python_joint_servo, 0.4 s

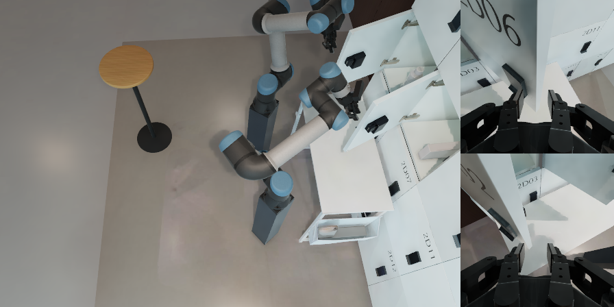R joints 261 -105 71 96 82 166, -289 -262 548, -43 24 -87, 49 87 0, 30. L joints -279 -116 98 -98 -120 45, -319 128 536, -58 26 -77, 40 92 1, 33. Camera 301 950 1838, -3 -45 -89, -100 7 0
right.servo_j([4.561, -1.837, 1.234, 1.678, 1.433, 2.899])
right.gripper.move(0.030)
left.servo_j([-4.873, -2.024, 1.704, -1.708, -2.101, 0.786])
left.gripper.move(0.033)

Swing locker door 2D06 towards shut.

right.servo_j([4.781, -1.802, 1.215, 1.578, 1.521, 3.076])
left.servo_j([-4.834, -1.944, 1.651, -1.739, -2.142, 0.831])
